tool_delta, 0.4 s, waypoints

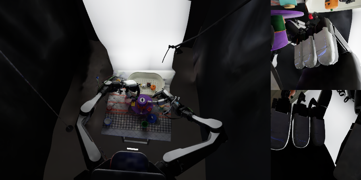R 144 1048 549, -100 1 10, -10 -27 -96, 39, tips 35 103 72, 38 39 77, 22 74 7, 37 72 -7, 50 71 -23. L 18 1073 584, 56 50 -66, 76 0 65, 19, tips 25 -93 77, 25 -47 78, 19 -76 9, 34 -74 0, 49 -77 -18. Camera 1162, 1 86 52, 100 -1 0

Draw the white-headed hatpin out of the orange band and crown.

R515499518499500500496t500501500i500499500 L500500500500500500481t500500500i500500500
